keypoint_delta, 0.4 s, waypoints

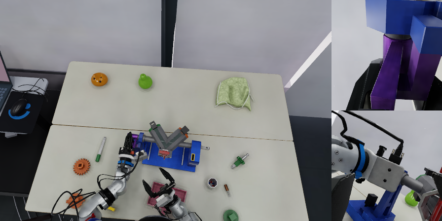R -50 959 217, -62 -37 69, 78 -43 46, 81. L -148 968 392, 13 -3 99, 3 100 3, 23. Camera 1109, 0 88 47, 100 0 0

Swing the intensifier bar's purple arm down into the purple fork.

R500500500497502498504499502 L502516499506443499507490494
